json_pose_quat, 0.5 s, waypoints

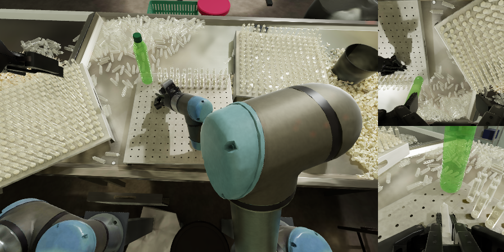R 554 140 82, 59 56 -58, 70 -71 3, 14. L 380 357 411, 48 -2 -88, 1 100 -2, 87. Camera 86 2 747, 43 1 -90, 3 -100 1
{"right": {"position": [0.554, 0.140, 0.082], "rotation": [0.161, -0.818, -0.345, -0.430], "gripper": 0.014}, "left": {"position": [0.380, 0.357, 0.411], "rotation": [0.246, 0.005, 0.969, -0.009], "gripper": 0.087}}

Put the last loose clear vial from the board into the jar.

{"right": {"position": [0.506, -0.020, 0.140], "rotation": [0.136, -0.850, -0.356, -0.364], "gripper": 0.000}, "left": {"gripper": 0.088}}
